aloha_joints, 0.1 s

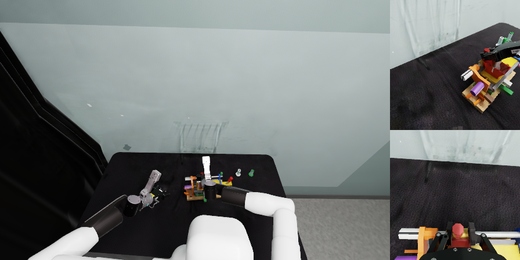R joints 77 18 -98 -88 113 5 -61, 565 23 149, 75 14 -64, 16 -99 -2, 24. L joints -88 89 112 -122 -79 17 4, 434 235 178, 66 -43 -62, -54 -84 0, 0. Camera -79 65 1197, 70 2 -71, 5 -100 3
[-1.538, 1.557, 1.960, -2.133, -1.379, 0.294, 0.067, 0.00, 1.343, 0.310, -1.705, -1.541, 1.981, 0.093, -1.068, 0.36]

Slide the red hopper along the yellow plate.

[-1.538, 1.557, 1.960, -2.133, -1.379, 0.294, 0.067, 0.00, 1.346, 0.339, -1.709, -1.556, 1.978, 0.099, -1.058, 0.35]
